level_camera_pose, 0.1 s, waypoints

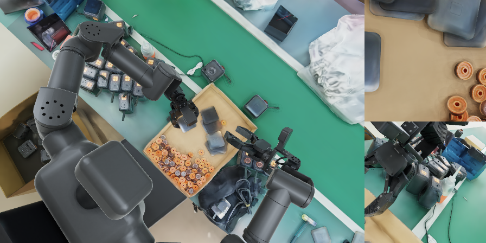R 188 970 112, -71 38 59, 63 71 30, 84. L 19 1150 169, 21 91 -36, -87 0 -50, 84. Camera 1209, 0 99 15, 100 0 0
R547742278429538559563571530084 L505788292521591464413500450084

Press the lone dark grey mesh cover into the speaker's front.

R547742278429538559564571530085 L505788292521591463414500450084
